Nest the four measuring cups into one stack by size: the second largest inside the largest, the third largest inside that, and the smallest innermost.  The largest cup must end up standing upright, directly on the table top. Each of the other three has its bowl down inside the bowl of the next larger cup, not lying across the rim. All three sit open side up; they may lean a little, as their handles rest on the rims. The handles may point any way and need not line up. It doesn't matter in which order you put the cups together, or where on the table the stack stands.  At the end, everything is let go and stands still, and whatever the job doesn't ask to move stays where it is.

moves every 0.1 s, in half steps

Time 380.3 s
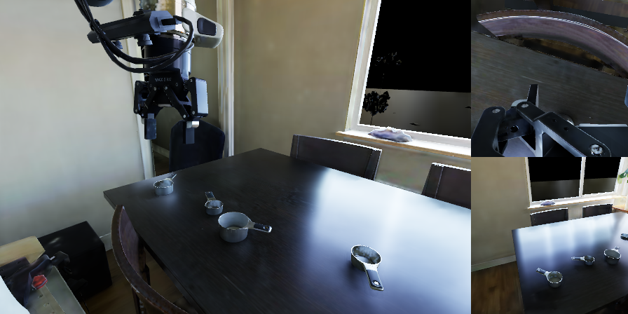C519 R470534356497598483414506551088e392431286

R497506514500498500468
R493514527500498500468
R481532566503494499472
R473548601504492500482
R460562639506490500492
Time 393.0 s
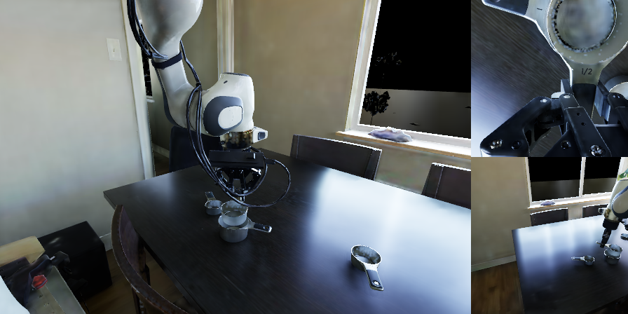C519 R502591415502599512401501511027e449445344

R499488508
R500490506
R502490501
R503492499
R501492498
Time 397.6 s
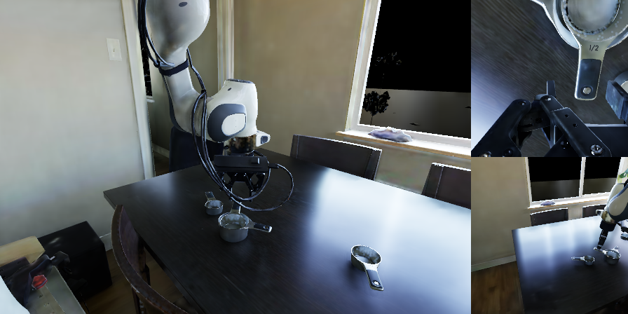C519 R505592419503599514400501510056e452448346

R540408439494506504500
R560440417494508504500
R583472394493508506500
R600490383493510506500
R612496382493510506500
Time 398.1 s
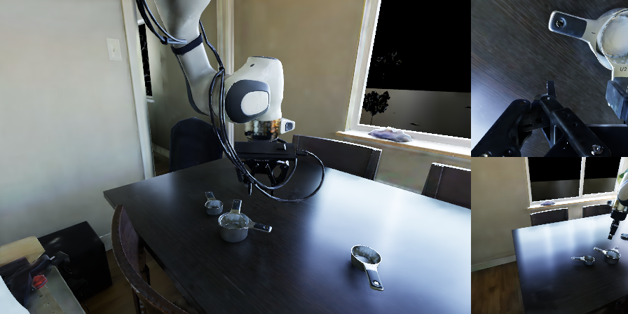C519 R520583403503599510401502514056e451443337

R616498388493510506500
R619500395493510506500
R619504400493510506500
R623508401493508506500
R625510402495508507500
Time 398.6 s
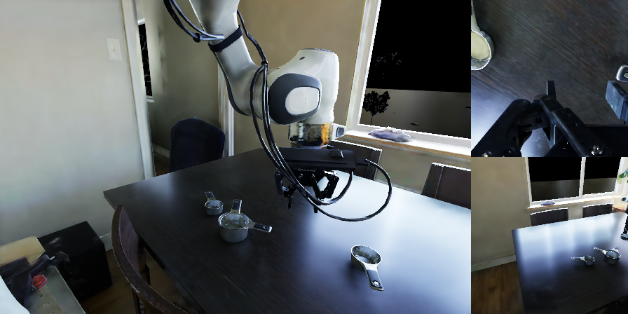C519 R543581381503600505402502520056e458446332

R627510401495508507500
R630510400493510506500
R626514405493510506500
R624516409493508506500
R603526428495506507500
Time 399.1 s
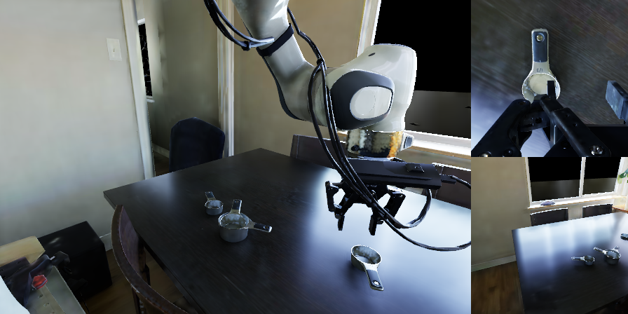C519 R566582361502600501404502526056e468454328

R586536443496504505500
R555546466498504506500
R532552485
R515544495
R508532501
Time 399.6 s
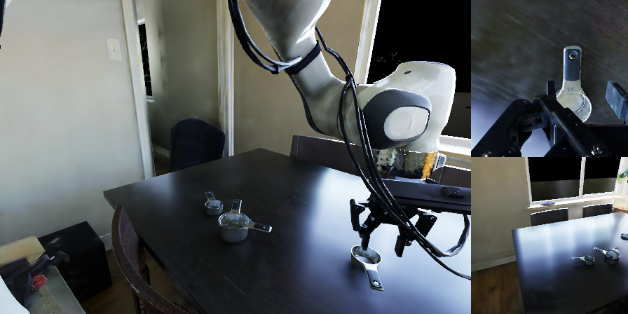C519 R574589355501600500404501528056e475462327

R506518500
R504508500
R503504499
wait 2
R500504500
R500504500
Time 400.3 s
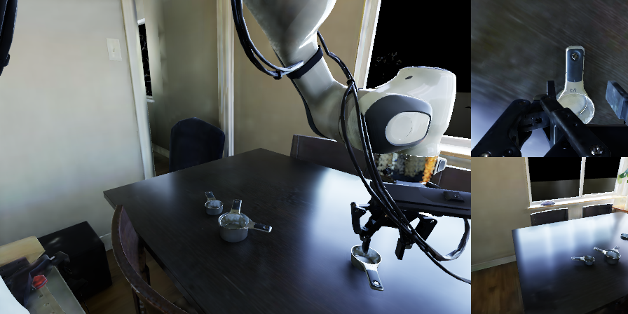C519 R575590355501600500404500528056e476463327

hold
hold
hold
hold
hold
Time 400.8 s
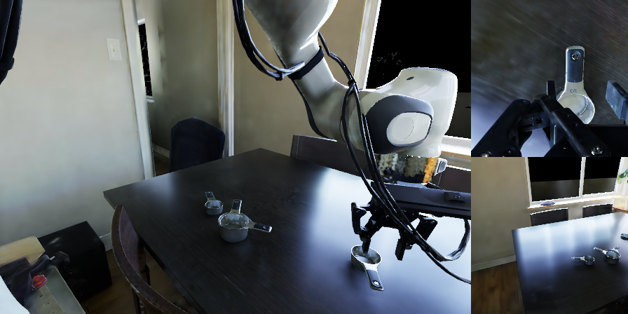C519 R575590355500600500404500528056e476464327

hold
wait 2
R498514499
R496528500500498500500
R495554502
R497576503501496498500
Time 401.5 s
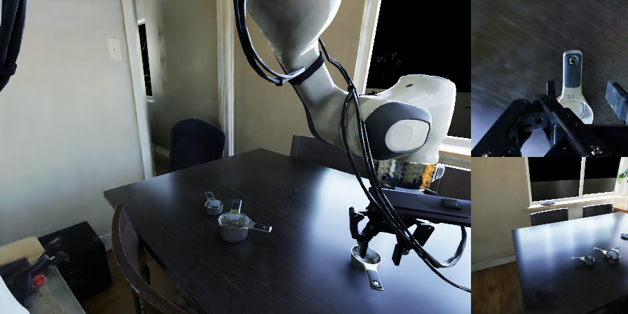C519 R574594355498600500404498528056e478466328

R503584503
R507584505500496496500
R511566505500498494500
R513548505500498494500
R513526505500498494500
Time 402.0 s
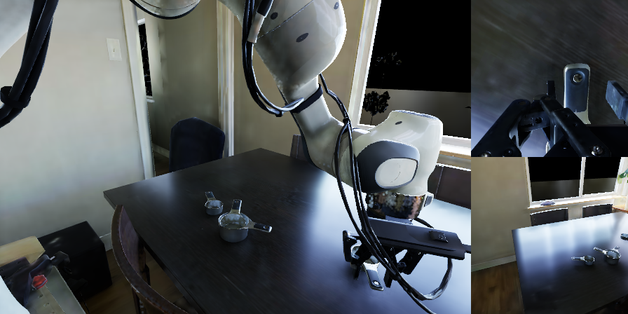C519 R573608355498600499404498527056e481473329

R513512505
R511504505500498494460
R511502505500498494460
R509502504500498496460
R507502503500498496460
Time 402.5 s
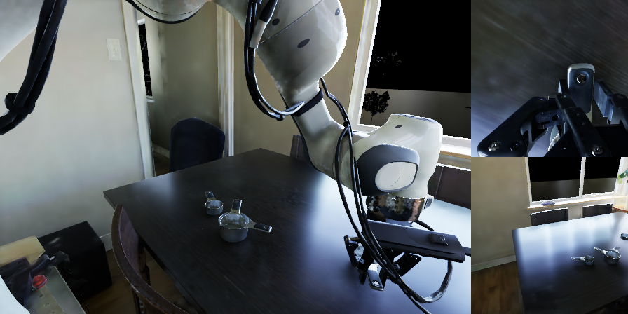C519 R573609355498600500404498527029e482474329

R507502503500498496469
R506502502502498496475
R506502502502498496475
R506502502502498496475
R506502502
R506502502
R506502502
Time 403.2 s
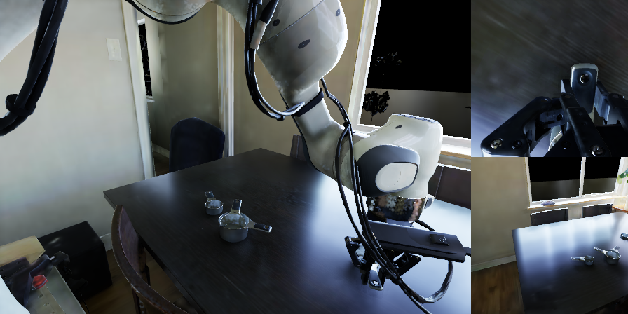C519 R574609355499600500404499527025e482474329

R504502502
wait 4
R496502498
R496502498
R496502498
R496500498
R496500498
R496500498
R496500498
R496500498
R496500498
R496500498
hold
R496484498
R496468498
R486428503
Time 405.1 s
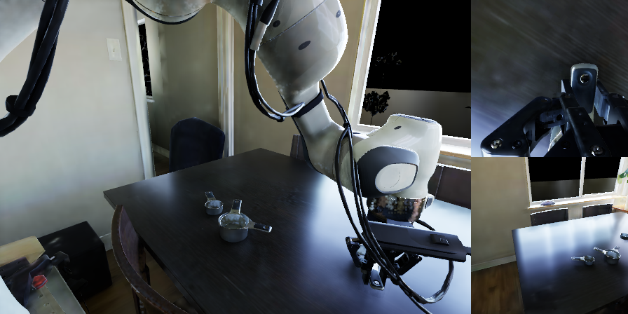C519 R575608356500600500404500526025e481473329

R474388506497502501490
R435360521497506501490
R396348531494512504490
R348376543491516505490
R316408552491518507490
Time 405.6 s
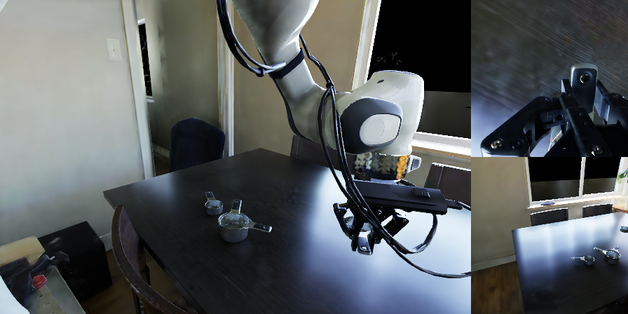C519 R565590362501600500404501530025e472459329

R297442550491520507490
R297464546490522504490
R306474541490522502490
R313476540491524501490
R319474540492524499490
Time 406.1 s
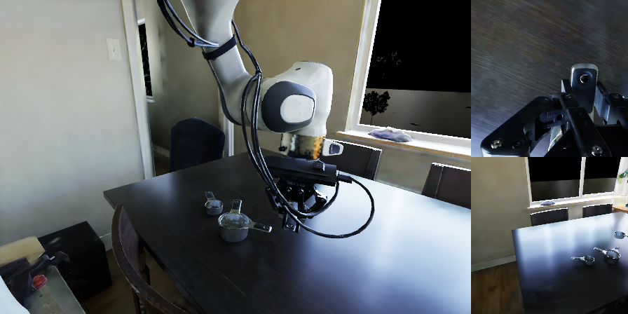C519 R529588375495600494408498539025e455445334

R323472541492524499490
R328472544492524499490
R332472545494522500490
R358484539494520498490
R383494532496518498490
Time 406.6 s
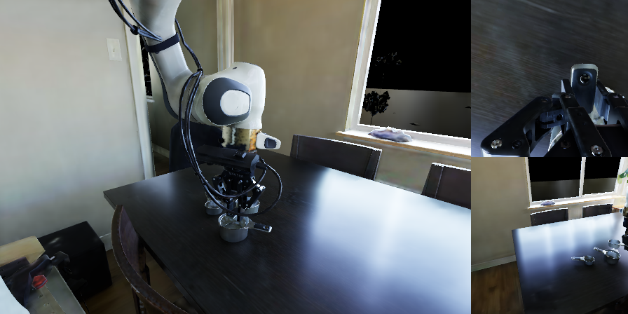C519 R497588384493599490413499549025e443438336

R428508518497514497490
R464518509499512497490
R490516502499508497490
R504514502501508498490
R509508504501506498490
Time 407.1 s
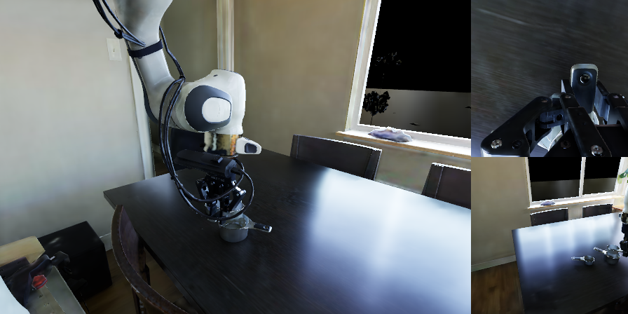C519 R489591386493599490414499552025e440437337

R511504505501506498490
R511498505499506497490
R511496505499506497490
R511494505
R511494505
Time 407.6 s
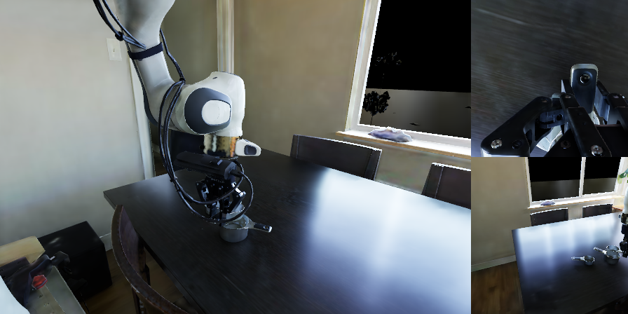C519 R489592386493599490415499552025e441438338

R511494505
R511494505
R511494505
R511494505
R511494505
R508496506
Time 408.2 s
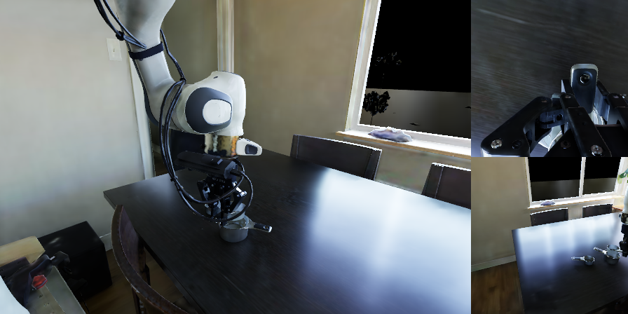C519 R490592386494599490416500554025e441438338

R505498504
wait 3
R500506500
R500512500
R501528498
R499542497
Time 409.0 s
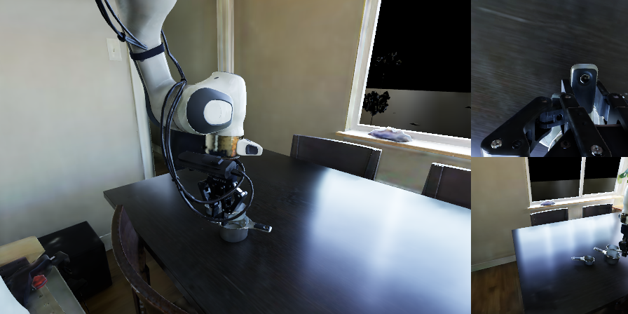C519 R490593386494599490416501554025e442439339

R499554497
R499562497
R500558500
R502550501
R503532503502500501531
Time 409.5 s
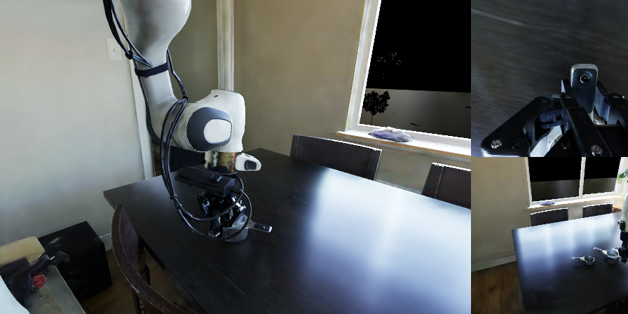C519 R489602385493599489416500554025e446443343

R505518504502500501531
R505508504503500499531
R505504504503500499521
R503504503502500501511
R502504501
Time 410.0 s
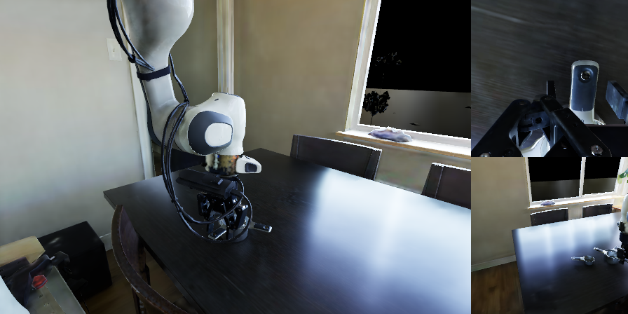C519 R490603385494599489416500554056e447444344

R500504500
R500504500
R500504500
R500504500
R500504500
R500504500
R500504500
R500488500
R500472500
R497436501
R494400500
R487394516502490501500
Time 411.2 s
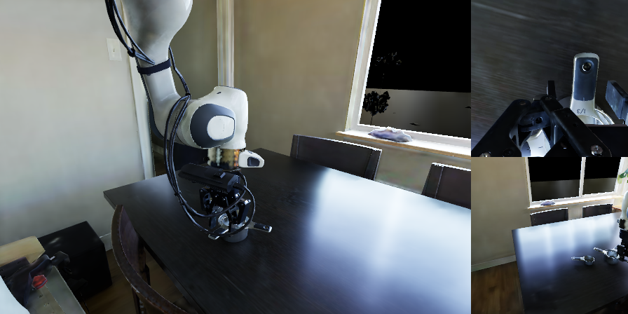C519 R492598386494599489416501554056e445442342

R480400533502482501500
R467432571504466500500
R460460602504454500500
R455480635506440500500
R456492655504432500500
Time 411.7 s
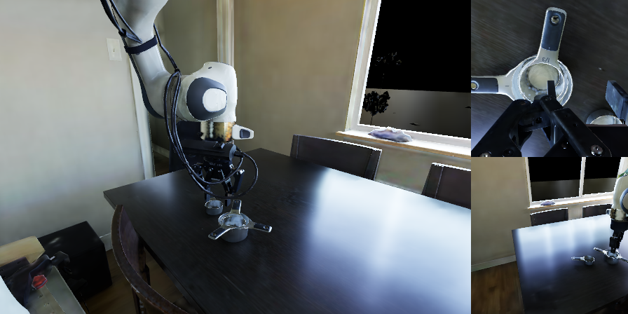C519 R487587403498600493406500533056e439439341

R460500665506426500500
R465506669504424500500
R470512667506426502500
R473514664504426502500
R479524641504438502500
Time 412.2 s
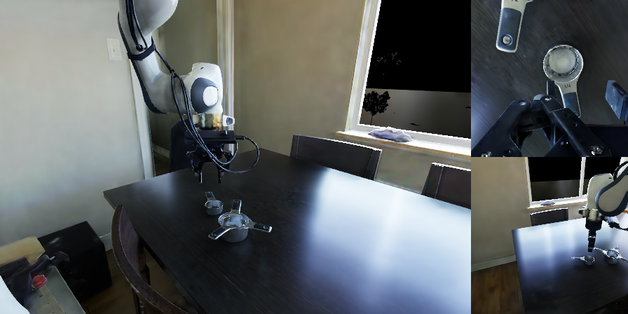C519 R479586434501600499401501488056e442445351

R483532619501448503500
R489542578501464503500
R495546548499476502500
R499540523497486501500
R499530513498492499500
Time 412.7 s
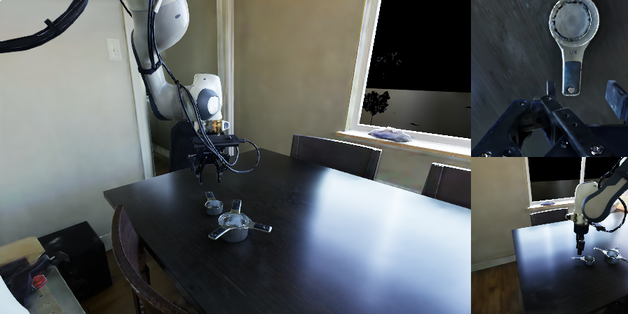C519 R478593445500600500404500471056e446454359

R499516508498494499500
R499504508
R499498508
R498496506
R497498503
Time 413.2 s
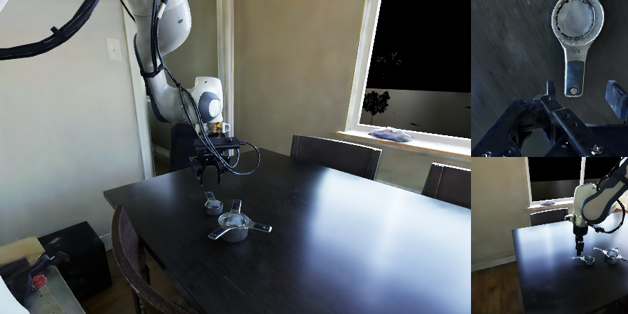C519 R478595446499600500404499471056e447455360

R497498503
R495500502
R495500502
R495500502
R497498503
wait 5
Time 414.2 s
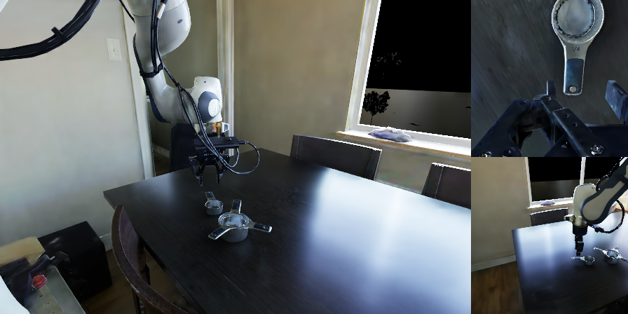C519 R477595447500600500405500470056e446455360

hold
hold
hold
hold
hold
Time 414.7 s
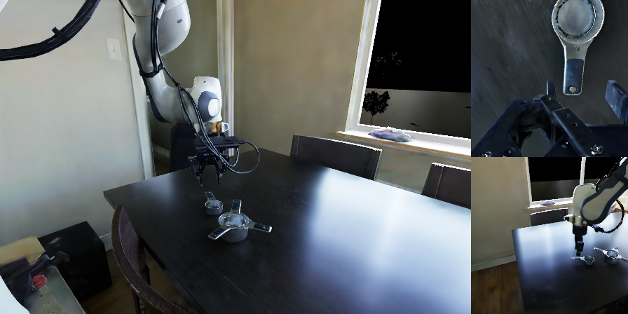C519 R478595447500600499405500469056e446456360

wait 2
R500512500
R500524500
R501546503
R501562507
R502570510
R501572513
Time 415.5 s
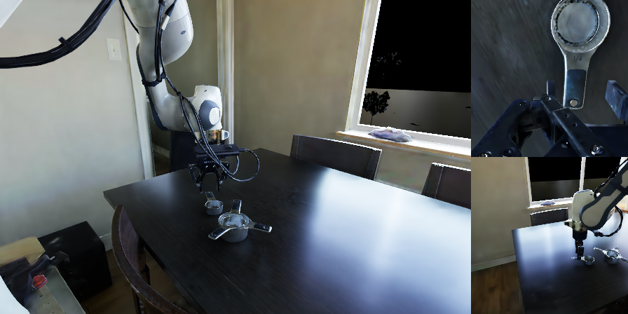C519 R477602445500600497405499468056e448460363

R501558513506502500500
R503544514507502499500
R503526514505502498500
R504514512505502498500
R501506513505502498460
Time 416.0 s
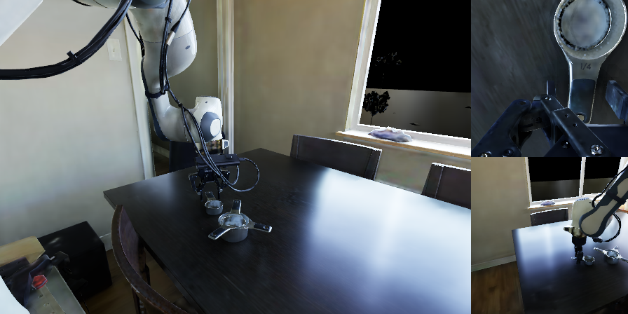C519 R477609446500600498406499467054e449464366

R502504512505504498460
R501504509504504500460
R501504509504504500460
R501504509504504500469
R501504509504504500474
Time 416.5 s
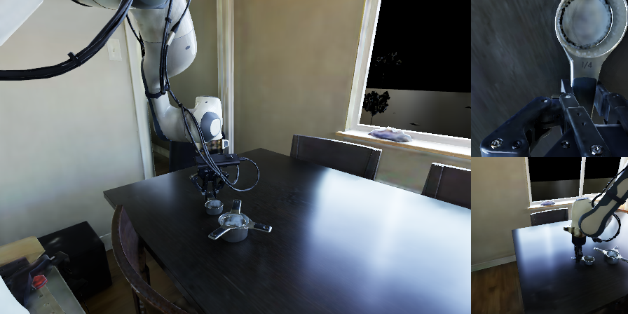C519 R478609446500600498406499467026e449464366

R499504508504504500475
R500504506504504500474
R500504504
R498504504
R498504504
R498504504
R498504504
R498504504
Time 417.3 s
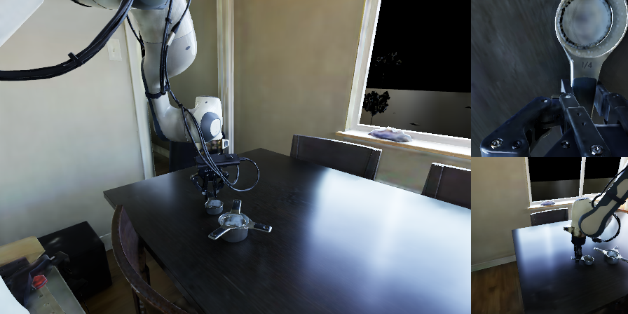C519 R478609447500600499405500468026e449464366

R499504502
R497504501
R498504499
R498504499
R499504497
R499504497
R499504497
R499504497
R499504497
R499504497
R497504497
R497490497
R497474497
R500438489502496501490
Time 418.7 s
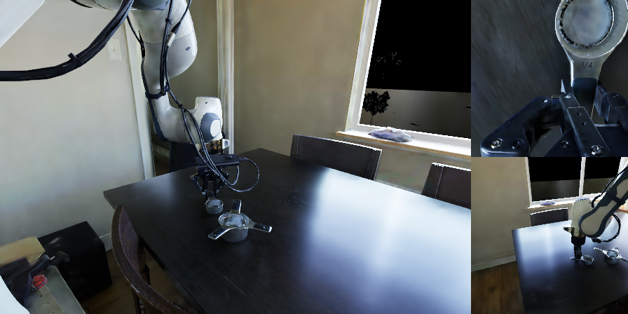C519 R478609447500600500405500469026e449464365

R501402481502492501490
R507370447504474502490
R509350411503460503490
R514366361502440505490
R516388325501426507490
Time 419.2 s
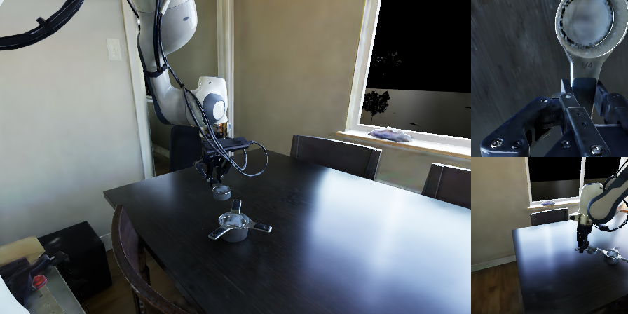C519 R483592441499600505413502451026e450453354

R512428308502420510490
R510456307504420510490
R501484340505432509490
R496500373504442506490
R487510421503460503490
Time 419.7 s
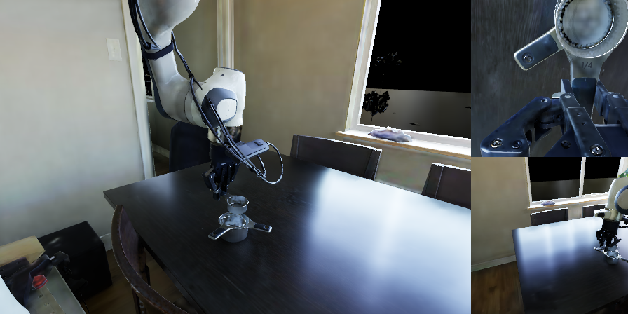C519 R489590412492600506440500420026e452443337

R482516456503474503490
R480510481502486501490
R484506491502490501490
R489500495500494500490
R493496495500494500490
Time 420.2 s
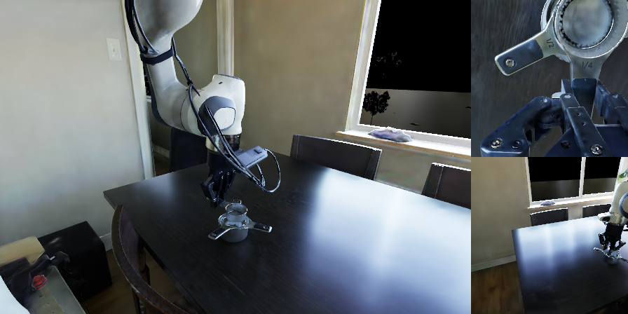C519 R487593409490599506445500416026e453444336

R495494496
R495492496
R495492496
R496492494
R496492494
R496492494
R496492494
R496492494
R496492494
R496492494
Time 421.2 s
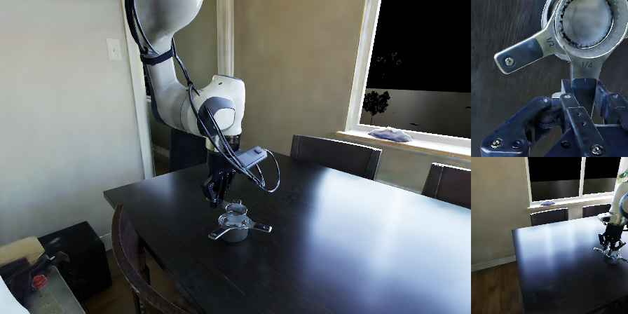C519 R487593409490599506447500415026e453444336

R495492496
R497490497
R497490497
R499492497
R499492497
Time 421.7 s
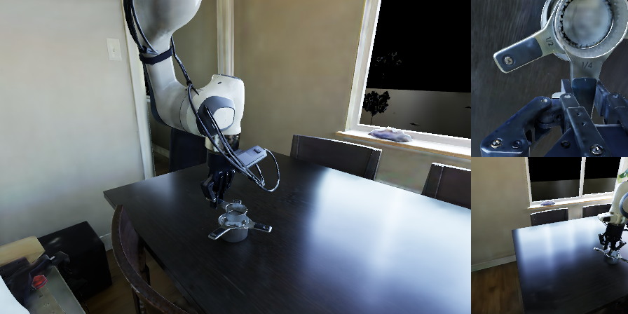C519 R486593409491599506448500415026e453444336

R497494497
R497494497
R497494497
R498494499
R498494499
R498494499
R498494499
R498496499
R498496499
R496496498
R496496498
R499502502
R500508506
R499522508
R498538510
R498554510
R498566510
